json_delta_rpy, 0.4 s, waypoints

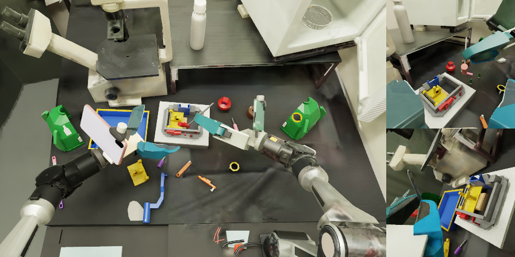R 360 -86 182, 65 71 -27, 23 -53 -82, 3. L 343 25 199, 53 -83 -18, -84 -54 -2, 36. Camera -2 10 846, 45 -10 -89, -12 -99 5

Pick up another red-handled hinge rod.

{"right": {"position": {"x": 2.7, "y": -2.0, "z": 4.6}, "rotation": {"roll": 0.3, "pitch": -0.6, "yaw": 0.2}, "grip": 0.00}, "left": {"position": {"x": -5.2, "y": -23.4, "z": -0.3}, "rotation": {"roll": -0.4, "pitch": 0.2, "yaw": -6.6}}}
